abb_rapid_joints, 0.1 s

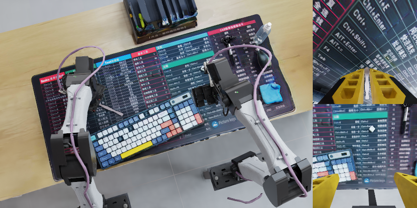R joints 8 74 61 -59 3 8, 271 -219 142, 31 0 -95, 0 -100 0, 94. L joints -12 119 86 -57 0 -62, 377 172 22, 0 0 -100, 77 -64 0, 9. Camera 53 43 1223, 21 -7 -98, -28 -96 0
T_ROB_R: MoveAbsJ [8.1,73.9,60.9,-58.8,2.5,7.8], vmax, fine, tool0;
T_ROB_R: g_MoveTo 94.4;
T_ROB_L: MoveAbsJ [-11.7,118.6,85.8,-57.1,-0.1,-61.6], vmax, fine, tool0;
T_ROB_L: g_MoveTo 8.5;

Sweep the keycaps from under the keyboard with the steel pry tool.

T_ROB_L: MoveAbsJ [-12.1,118.2,86.1,-57.8,0.0,-62.4], vmax, fine, tool0;
T_ROB_L: g_MoveTo 0.0;
